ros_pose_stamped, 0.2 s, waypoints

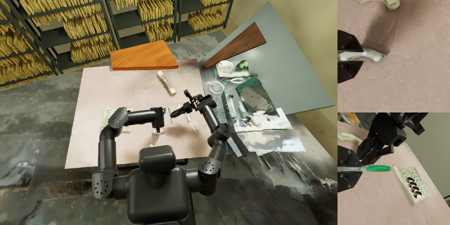R 524 -115 117, -19 88 -43, 85 -8 -53, 7. L 450 -3 39, 1 0 -100, 100 4 1, 16. Camera -128 -48 1300, 50 -3 -87, -8 -100 -1
right_pose: {position: {x: 0.5240, y: -0.1150, z: 0.1168}, orientation: {x: -0.709, y: -0.461, z: -0.193, w: 0.498}}
right_gripper: {position: 0.0073}
left_pose: {position: {x: 0.4500, y: -0.0025, z: 0.0391}, orientation: {x: 0.694, y: 0.720, z: 0.001, w: 0.004}}
left_gripper: {position: 0.0160}

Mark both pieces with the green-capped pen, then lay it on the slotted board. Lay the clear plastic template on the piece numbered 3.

right_pose: {position: {x: 0.5239, y: -0.1148, z: 0.1168}, orientation: {x: -0.709, y: -0.461, z: -0.193, w: 0.498}}
right_gripper: {position: 0.0000}
left_pose: {position: {x: 0.4466, y: -0.0036, z: 0.0380}, orientation: {x: 0.693, y: 0.721, z: -0.003, w: 0.002}}
left_gripper: {position: 0.0018}
